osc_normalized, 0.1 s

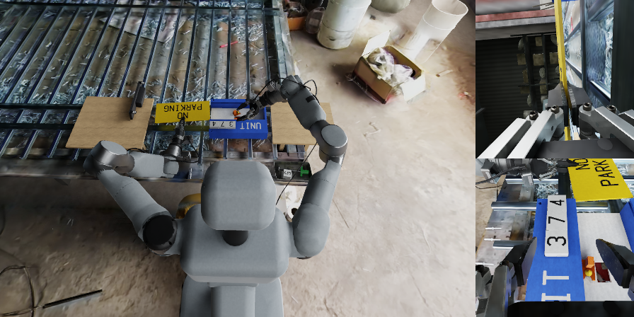R 652 -4 210, -2 76 -65, 100 3 0, 70. L 684 280 129, 100 -9 1, 1 -1 -100, 3. Camera -197 8 1206, 51 -1 -86, 2 -100 3

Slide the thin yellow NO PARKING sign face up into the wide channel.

[0.000, 0.000, 0.000, 0.000, 0.000, 0.000, -0.40, -0.009, 0.004, -0.003, 0.000, 0.000, 0.000, 1.00]
